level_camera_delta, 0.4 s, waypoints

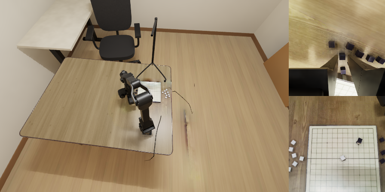R -101 844 455, 0 100 0, -27 0 96, 17. Camera 865, 0 88 48, 100 0 0

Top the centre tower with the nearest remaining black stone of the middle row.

R499507500500500500500
